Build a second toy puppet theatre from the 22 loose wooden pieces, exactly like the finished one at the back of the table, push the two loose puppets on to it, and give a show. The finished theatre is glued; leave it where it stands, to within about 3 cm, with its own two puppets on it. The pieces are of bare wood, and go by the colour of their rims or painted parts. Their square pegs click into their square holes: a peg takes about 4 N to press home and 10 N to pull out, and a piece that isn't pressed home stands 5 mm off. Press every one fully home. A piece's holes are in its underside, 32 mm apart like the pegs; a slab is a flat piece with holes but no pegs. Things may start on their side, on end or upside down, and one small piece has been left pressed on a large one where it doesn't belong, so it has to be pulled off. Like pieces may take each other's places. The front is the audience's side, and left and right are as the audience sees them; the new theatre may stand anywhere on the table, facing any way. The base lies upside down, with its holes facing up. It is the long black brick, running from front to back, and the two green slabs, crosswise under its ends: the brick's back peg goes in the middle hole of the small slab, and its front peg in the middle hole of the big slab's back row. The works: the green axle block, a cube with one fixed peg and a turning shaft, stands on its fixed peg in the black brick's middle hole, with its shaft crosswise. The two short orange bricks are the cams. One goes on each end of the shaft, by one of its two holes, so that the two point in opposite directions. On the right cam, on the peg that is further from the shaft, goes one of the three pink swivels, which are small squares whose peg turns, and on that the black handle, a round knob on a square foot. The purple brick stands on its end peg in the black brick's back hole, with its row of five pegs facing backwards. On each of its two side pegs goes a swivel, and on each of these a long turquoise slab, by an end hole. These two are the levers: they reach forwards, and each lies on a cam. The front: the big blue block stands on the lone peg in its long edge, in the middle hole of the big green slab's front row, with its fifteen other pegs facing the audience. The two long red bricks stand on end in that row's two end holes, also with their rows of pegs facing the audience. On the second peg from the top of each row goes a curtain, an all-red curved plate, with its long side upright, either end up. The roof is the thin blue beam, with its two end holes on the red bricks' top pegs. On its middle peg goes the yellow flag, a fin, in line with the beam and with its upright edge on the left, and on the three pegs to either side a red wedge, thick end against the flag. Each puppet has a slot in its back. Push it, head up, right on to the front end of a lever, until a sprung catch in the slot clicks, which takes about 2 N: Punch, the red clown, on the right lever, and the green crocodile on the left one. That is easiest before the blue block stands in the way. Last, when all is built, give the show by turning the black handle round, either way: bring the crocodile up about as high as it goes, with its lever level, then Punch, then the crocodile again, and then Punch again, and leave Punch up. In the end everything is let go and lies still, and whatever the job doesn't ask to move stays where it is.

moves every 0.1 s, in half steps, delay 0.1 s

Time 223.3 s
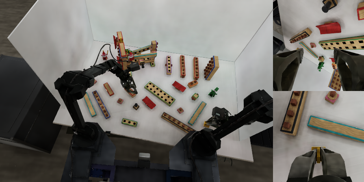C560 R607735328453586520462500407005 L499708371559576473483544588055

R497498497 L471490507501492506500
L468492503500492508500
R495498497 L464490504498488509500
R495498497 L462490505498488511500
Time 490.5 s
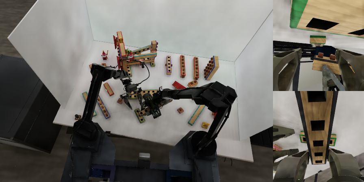C560 R510732345458591494457486589032 L501741357534549420591505542061

R499494494 L502508483
R499494494 L502508483
R498496492 L504508481
R500496492 L504506481
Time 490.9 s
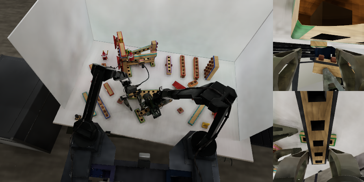C560 R510732345458591494457486589032 L501742355536548420590505543061

R498494492 L506506480
R498496492 L506506480
R498494490 L504506483
R498494492 L504506483
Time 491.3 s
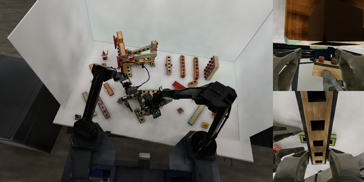C560 R510732345458591494457486589032 L502743353536548420590505543061

R498494492 L504506483
R498494492 L504506481
R500496492 L504506481
R499494494 L502504483
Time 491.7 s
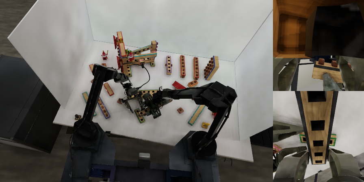C560 R510732345458591494457486589032 L503744352536548420590505543061

R497494495 L503504485
R497494497 L504504483
R499494496 L504506481
R500494498 L500504484
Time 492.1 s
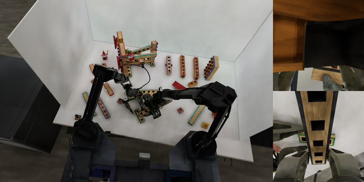C560 R510732344458591494456486589032 L503745351536548420590505543061

R498494499 L499502486
R498494499 L499502488
R500494498 L500502490
R500496498 L502500489
R498494499 L499500488
R498494499 L498500490
R498494500 L500502490
R498492499 L500502490
R498492499 L500500490
R498494499 L500500490
R498496499 L499500488
R498494499 L500500490
R498494499 L500500490
R498494499 L498500492
R500496498 L501502494
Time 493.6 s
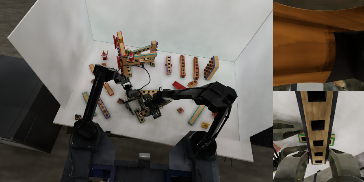C560 R510732344458591494456486589032 L503745350536548420590505543061

R498496499 L500500492
R498494500 L500500492
R500494500 L500500492
R500494500 L500500492
R500496498 L499500494
R498494499 L499500494
R500496500 L501498494
R500496500 L499500494
R498494500 L499500494
R500494498 L499502494
R500494500 L501500496500502502460
R498494500 L500500492500502500460
R500494500 L501500494500502500460
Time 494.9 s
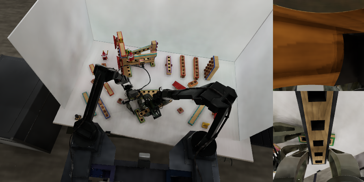C560 R510732344458591494456486589032 L503745350535548420590505543039

R498494499 L500500492499502502470
R498494500 L501500494500500500470
R498494499 L499500494500502500470
R498496500 L499500496
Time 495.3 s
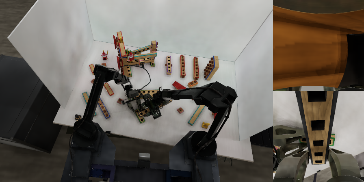C560 R510732344458591494456486589032 L503745349535548420590505543031

R498494500 L498504492
R500496498 L497504495500502502490
R500496500 L496504493
R500496498 L496504493
R498494500 L499504494
R498494500 L496506493
R498494500 L496504493
R500494500 L498504492
R498494499 L497506495
R498496499 L499506494
R498494499 L499504494
R498494500 L497504495
R498496499 L498504492
R498494500 L498504492
R498494499 L496504493
R500496500 L499504494
R498494500 L497504495
R498494500 L499504494
R498494500 L498504492
R498494499 L496504493
R498494500 L496504493
R496494501 L499504494
R498496499 L499504494
R498494499 L499504494
R500494498 L497504495
R498494499 L498504492
R498496499 L499504494
R498494500 L496504493
R497496505503500503490 L499506494
R494500510505500505490 L498504492
R494504510505502505490 L498504492
R497506513505502503490 L499504494
R499508513505502503490 L498504492
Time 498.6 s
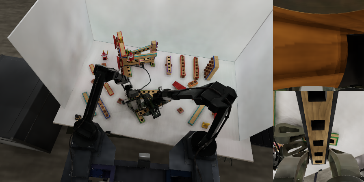C560 R509732346456590496455482588032 L503745349535548420590505543031

R499508513 L498504492
R500510510 L497504495
R503512505 L499506494
R503510505 L497506495
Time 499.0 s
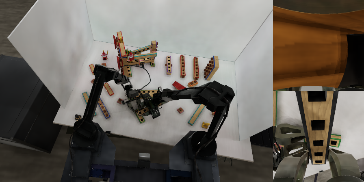C560 R508733346455589497455480587032 L503745349535548420590505543031

R504510507 L497504495
R505510505 L496504493
R505510503 L496504493
R503506505 L497504495
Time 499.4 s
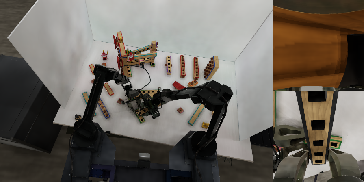C560 R508735347455589498455480587032 L503745349535548420590505543031

R505508505 L499504494
R505508503 L497504495
R504510501 L498504492
R505508503 L498504492
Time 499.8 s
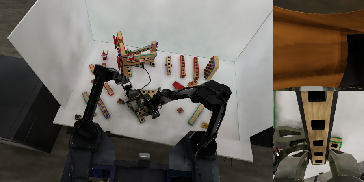C560 R508736347455589498455479587032 L503745349535548420590505543031

R507510503 L498504492
R509512502 L497504495
R507510503 L499504494
R507512503 L496504493
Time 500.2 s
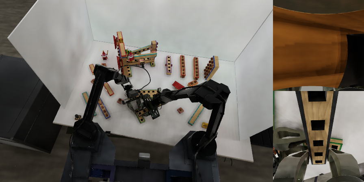C560 R508737347455589498455479587032 L503745349535548420590505543031

R500500500500500500490 L498504492
R500500500 L498504492
L499504494
L496504493
R504506501498502499490 L498504492
R508512500493502497490 L496504493
R503510493493500497490 L496506493
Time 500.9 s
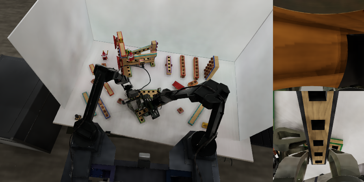C560 R508737347454589498456479587031 L503745349535548420590505543031

R493508489 L499504496
R492508485 L499504494
R492508481498496499490 L498504492
R489508478498494499490 L497504495
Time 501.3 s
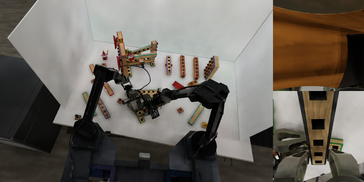C560 R508737347454589497457481588031 L504745349535548420590505543031

R486506476498494499490 L497504495
R486506476498494499490 L498504492
R485502479 L498504492
R491506469496494499490 L496504493
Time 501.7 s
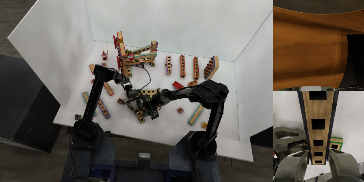C560 R507737346455589497456481588031 L503745349535548420590505543031

R495510462495492497490 L498504492
R495506462496492499490 L497504495
R496508458495492497490 L499504494
R498508455495490497490 L499504494
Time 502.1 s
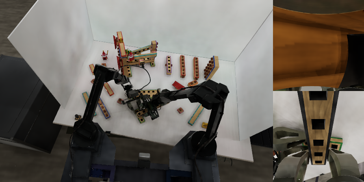C560 R507737346455589497457481588031 L503745349535548420590505543031

R498508455493490497490 L497506497
R495508468491492498490 L498506492
R498510476489494498490 L499504496
R500510482485494499490 L498506499
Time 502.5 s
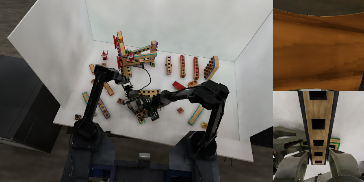C560 R507738344455589496456482588031 L503745348534548419591505541031

R501510485481496498490 L498506500
R501510485479496499490 L498504499
R502510489479496499490 L499504502
R503510493482496500490 L498504500
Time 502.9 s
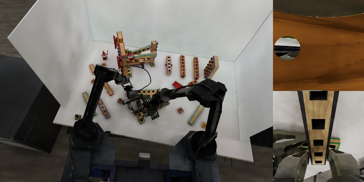C560 R507738345455588489457489590031 L503745348534548419591505541031

R503510493482496500490 L499504502
R504510499484498500490 L499506502
R505508505485498499490 L498506500
R506510509487500499490 L498504500
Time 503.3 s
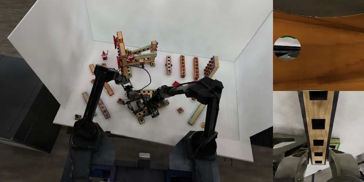C560 R507739345454587480456497590031 L503745348534548419591505541031

R509510512487502499490 L498506500
R510512506493502497490 L498504499
R511516504497500497490 L498506500
R516522500 L498506500
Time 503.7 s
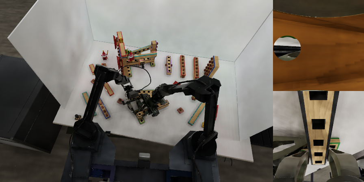C560 R507739346454585475456502590031 L503745348534548419591505541031

R516522500499498494490
R520528497498500492490 L497504503
R523532495496500493490 L498504500
R523532493496498493490 L499506502
R521532495498498492490
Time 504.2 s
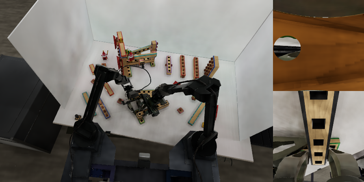C560 R507739346453585475456503590031 L503745348534548419591505541031

R521532493498498492490 L498504500
R521532493498498492490 L498504500
R516524496499498494490 L500504502
R510518500499498496490
R507512503501498498490 L498504500
R502506508 L498504500
R502506508 L498504499
R506508507 L498504499
R505508505 L498504500
R506510507 L498504499
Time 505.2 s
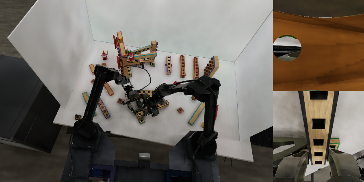C560 R507740346454585475456503590031 L503745348534548419591505541031

R506510507 L498504500
R506508507 L499504502
R504508507 L498504500
R506508507 L500504500
R504508507 L498504500
R510514500499500496490 L498504499
R518522490497500495490 L496504499
R522528487496498493490 L498504500
R523532484498498492490 L498504500
R528538481498496490490 L498504500
R530542479495496489490 L499504502
R530540481495496489490 L499504502
R528540479495496489490 L498504499
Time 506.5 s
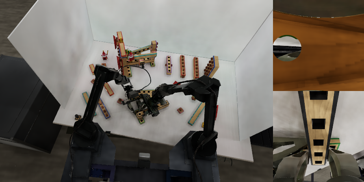C560 R507740346453585475457503590031 L503745348534548419591505541031

R528538481495496489490 L496506501
R528540481495496489490 L498504500
R522528487498498492490 L498504500
R515520492499498494490 L498504499
R511514495499498496490 L498504500
R504506501502500500490 L498504500
R504506501 L498504500
R506508501 L499506502
R506508499 L496506501
R505508497 L499504502
R506508499
R506508501 L498506500
R506508499 L499504502
R504506501
R506508499 L498504499
R506508501
R507512496 L498504500
R508510498 L498504500
R508508498 L498504499
R506508499 L499504502
R506508501 L498504500
R505510497 L498504500
R506508499 L496506501
R506508499 L498504499
R507510496 L498506500
R506508501
R506508499 L498504499
R505508497 L498504500
R506508501 L498504500
R508510498 L498504499
R506508499 L499504502
R506508499500498498514 L498504500
R506508499500498498512 L498506500
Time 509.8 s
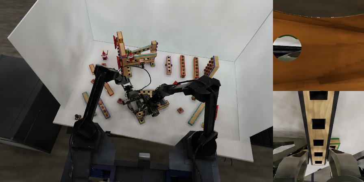C560 R507740346453585475457502590032 L503745348534548419591505541031

R506508499500500498510 L498504500
R504504499 L498504500
L499506502
R504502499 L498506500
